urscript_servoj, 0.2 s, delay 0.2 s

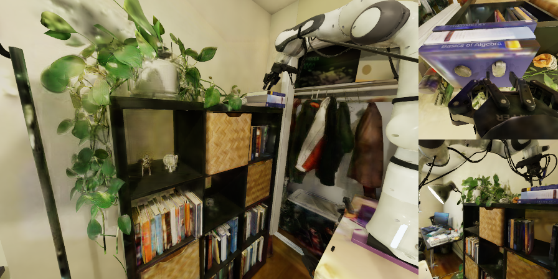R joints -15 7 -13 -80 14 116 -25, 653 -288 130, 50 -5 -86, 11 99 0, 50. Camera 66 683 -46, 77 -61 -19, -61 -79 2
servoj([-0.2669, 0.1172, -0.2239, -1.3959, 0.2389, 2.0326, -0.4306])
rq_move(111)

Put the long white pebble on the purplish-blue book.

servoj([-0.2676, -0.0019, -0.2238, -1.3435, 0.2016, 1.8566, -0.3928])
rq_move(0)
